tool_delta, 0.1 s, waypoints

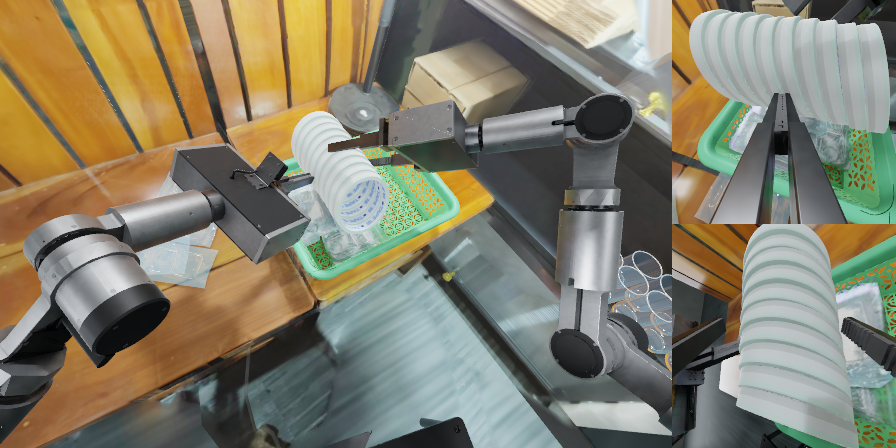R 76 383 342, -77 58 26, 64 69 34, 92. L 1 400 300, 58 50 64, 73 1 -68, 0. Camera 559, 11 87 49, 99 -12 0

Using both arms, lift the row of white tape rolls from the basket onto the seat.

R488478510506499503500 L488495479499501498500
